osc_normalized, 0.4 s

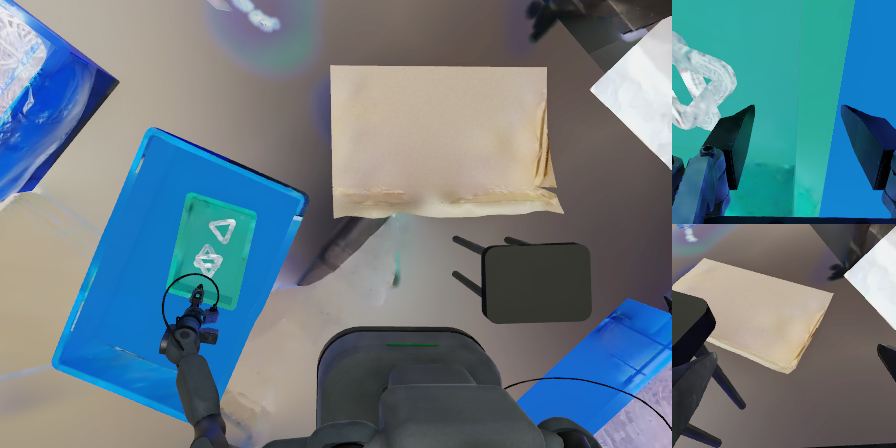R 295 -584 542, 73 38 -57, 46 -89 0, 101. L 162 692 43, 29 8 -95, -92 29 -26, 57. Camera 548 275 1615, -10 -3 -99, 0 -100 3

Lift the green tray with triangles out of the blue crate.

[0.000, 0.000, 0.000, 0.000, 0.000, 0.000, -1.00, -0.005, 0.001, -0.005, 0.002, 0.001, -0.006, 1.00]
